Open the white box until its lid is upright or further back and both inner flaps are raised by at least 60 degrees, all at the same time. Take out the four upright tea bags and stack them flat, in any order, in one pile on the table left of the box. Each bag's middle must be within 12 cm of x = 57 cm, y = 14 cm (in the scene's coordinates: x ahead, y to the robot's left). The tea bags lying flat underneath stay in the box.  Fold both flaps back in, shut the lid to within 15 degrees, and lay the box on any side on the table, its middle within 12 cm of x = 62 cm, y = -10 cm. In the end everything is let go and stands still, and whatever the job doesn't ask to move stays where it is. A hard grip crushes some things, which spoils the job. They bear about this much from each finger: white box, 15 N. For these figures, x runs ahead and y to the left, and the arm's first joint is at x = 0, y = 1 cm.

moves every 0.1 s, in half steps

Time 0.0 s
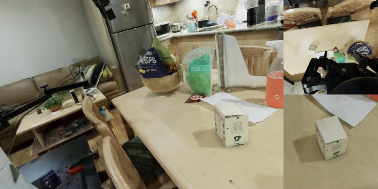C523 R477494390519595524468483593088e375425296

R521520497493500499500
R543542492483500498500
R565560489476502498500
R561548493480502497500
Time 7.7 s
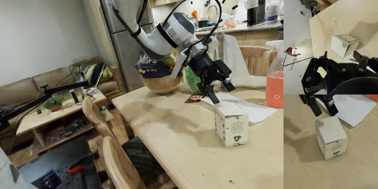C523 R553572369524568431474573563088e463460347

R495508482509500495500
R493504483510500497500
R492500482510500497500
R491496480510500497500
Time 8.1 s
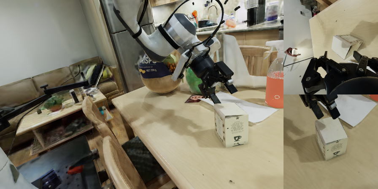C523 R553573367524568431474573563088e464460347

R489494485510500497500
R489494488508498498500
R487494493508498498500
R488496495508498498500
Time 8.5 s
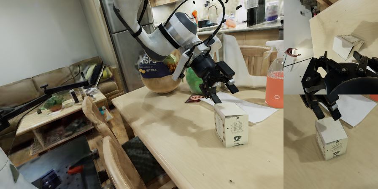C523 R553572366523569431474573564088e464459346

R488498495508498498500
R488498495508498498500
R488498495508498498500
R488498495508498498500
R488498495508498498500
R487498493507500496500
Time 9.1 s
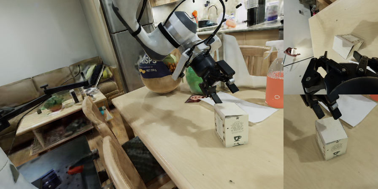C523 R554571366525570433475572565088e463458345

R486502492
R484506493
R486510496
R489512497
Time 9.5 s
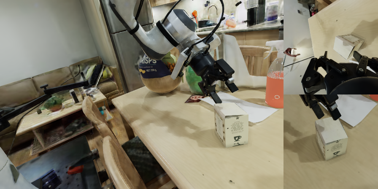C523 R553571366525570434476571566088e462456344

R492512498
R492512498
R492510498
R492510498
R492510498
R492510498
R492510498
R495510498
R496506500
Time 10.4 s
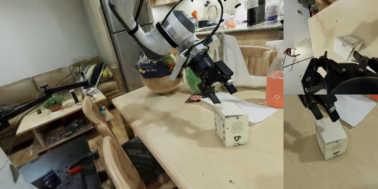C523 R552572365525570434476571566088e462455344

R498504501
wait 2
R501500497
R502498495
R500496491
R500494488
R500492488
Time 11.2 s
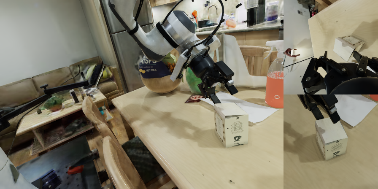C523 R552571364525570434476571566088e462455344

R500492488
R498492488
R498492488
R499490489
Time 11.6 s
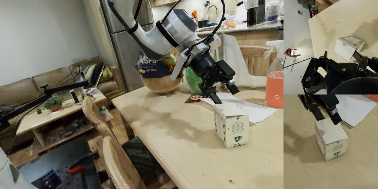C523 R552570362525571434476571566088e462454343

R500488488
R502484492
R503480494
R505478497
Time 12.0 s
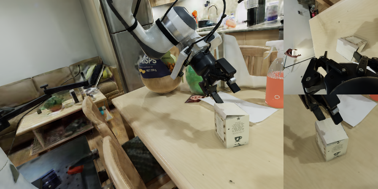C523 R553568361525571434477571567088e461453342

R505478497
R505480497
R507480496
R504484495498500505500
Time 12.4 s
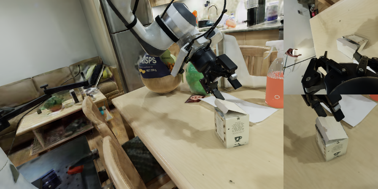C523 R554566362526571434477571567088e461452341

R503490496497500506500
R501494497497500506500
R499496498497500506500
R499496498497500506500
R499496498497500506500
R499496498498500505500
R499496498498500505500
R499496498498500505500
R499496498498500505500
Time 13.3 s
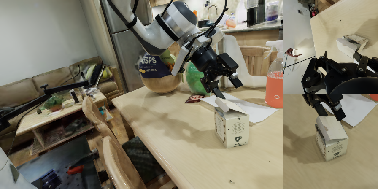C523 R554565361526571434477571567088e461451341

R499496498498500505500
R499496498
R497496499
hold
